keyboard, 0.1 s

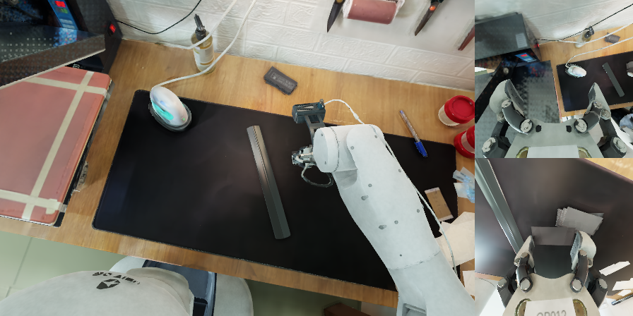R 182 723 237, -3 97 25, 99 0 12, 74. L -313 387 434, 19 84 51, 94 0 -35, 126. Camera 774, 0 95 31, 100 0 0

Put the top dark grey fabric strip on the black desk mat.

R> a13 s6 q3 x2
